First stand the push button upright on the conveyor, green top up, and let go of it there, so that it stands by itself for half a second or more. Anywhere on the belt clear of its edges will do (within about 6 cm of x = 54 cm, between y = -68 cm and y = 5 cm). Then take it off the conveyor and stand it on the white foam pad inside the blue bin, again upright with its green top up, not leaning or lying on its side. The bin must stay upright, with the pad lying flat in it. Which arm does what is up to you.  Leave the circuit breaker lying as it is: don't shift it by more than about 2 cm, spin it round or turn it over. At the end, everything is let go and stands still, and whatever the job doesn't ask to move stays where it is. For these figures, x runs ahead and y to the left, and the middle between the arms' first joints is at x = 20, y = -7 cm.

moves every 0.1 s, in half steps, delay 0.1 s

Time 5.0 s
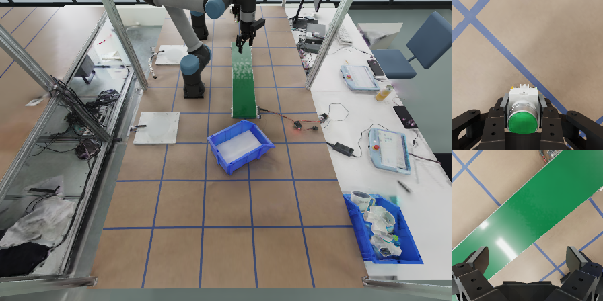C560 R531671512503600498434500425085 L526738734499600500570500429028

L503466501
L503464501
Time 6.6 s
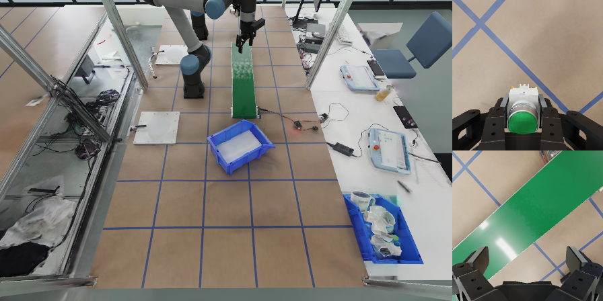C560 R531671512503600498434500425085 L528727733500600500570500429028

L571494414
L589492381500502500490
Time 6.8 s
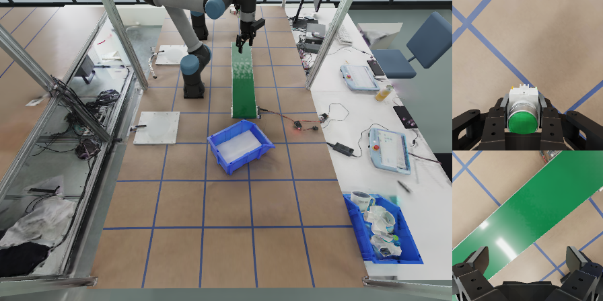C560 R531671512503600498434500425085 L534727726500600500570500429027

L596492346
L595492316500504500490
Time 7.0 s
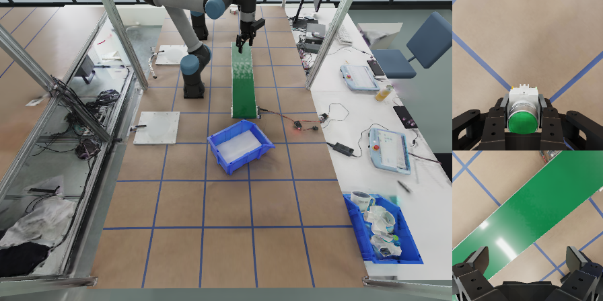C560 R531671512503600498434500425085 L543725713500600500570500428027

L584494285
L565494261500504500490
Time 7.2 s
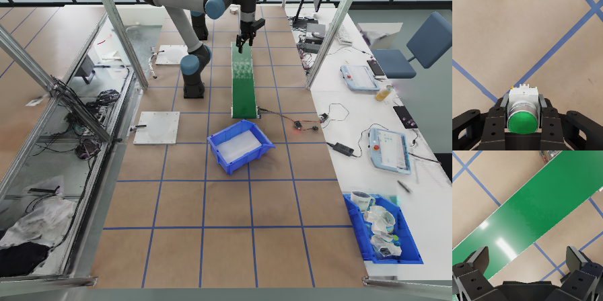C560 R531671512503600498434500425085 L549725699500600500569500428027

L542494241501504502490
L513496231
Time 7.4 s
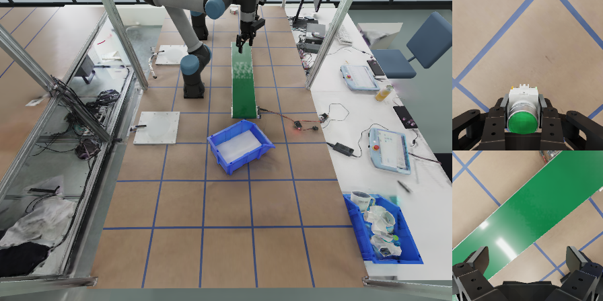C560 R531671512503600498434500425085 L556724671500600499568499427027

L485498229501504502490
L457502236
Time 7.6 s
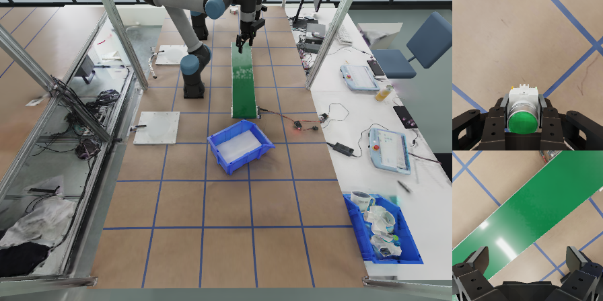C560 R531671512503600498434500425085 L556723652500600500568500426027

L435502253500504500490
L419504279
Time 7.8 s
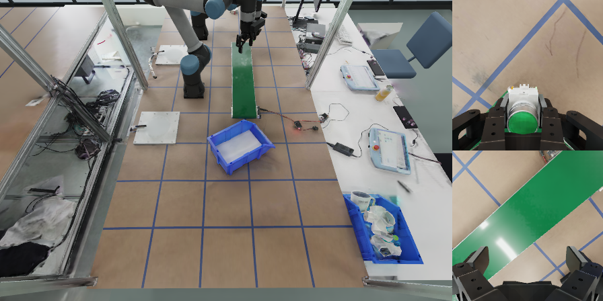C560 R531671512503600498434500425085 L551723622500600499567500425027

L412504311
L417504349503502501490
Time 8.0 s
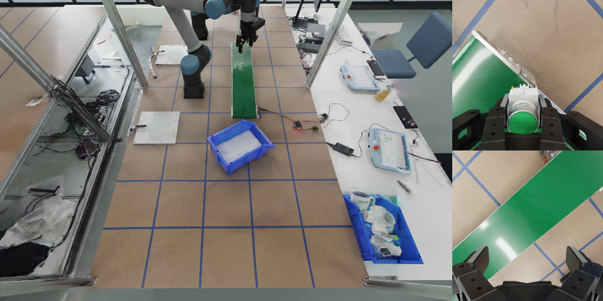C560 R531671512503600498434500425085 L542723603500600499566499425027

L430504389
L454504433
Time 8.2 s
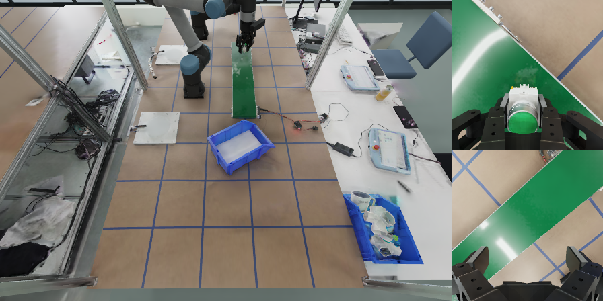C560 R531671512503600498434500425085 L535723591500600500565500424027

L480506472
L495504494
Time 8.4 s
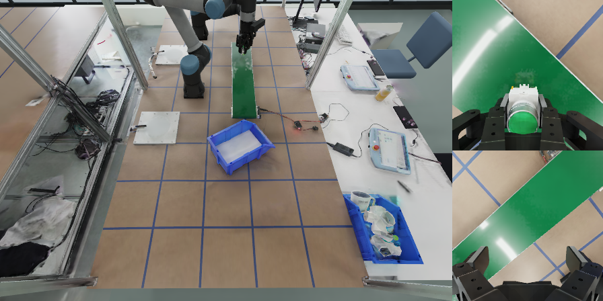C560 R531671512503600498434500425085 L533723588500600500565500424027

hold
hold
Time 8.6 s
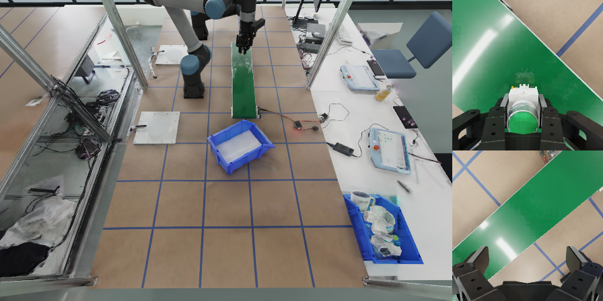C560 R531671512503600498434500425085 L533723588500600500565500424027

hold
L500512500
L500520500
L500522500
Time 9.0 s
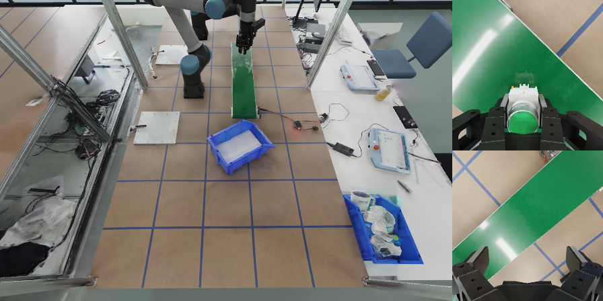C560 R531671512503600498434500425085 L533725588500600500565500424027

L501516502
L501512502
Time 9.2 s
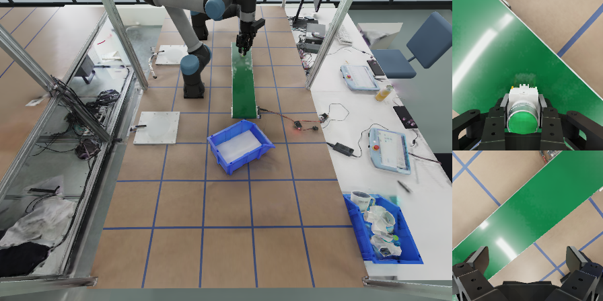C560 R531671512503600498434500425085 L533726588500600500565500424027

L499510503
L499508503500500500532
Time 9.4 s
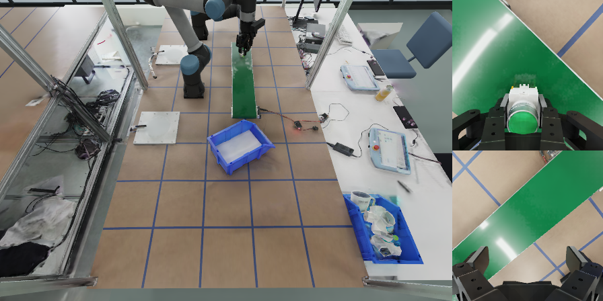C560 R531671512503600498434500425085 L533727588500600500565500424027

L499504503500500500532
L499504503500500500532
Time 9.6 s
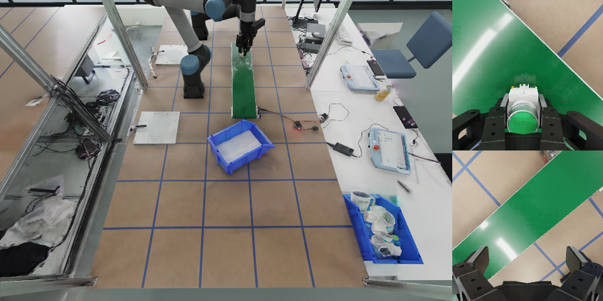C560 R531671512503600498434500425085 L533727588500600500565500424032

L499502503500500500522
L499490503500500500536
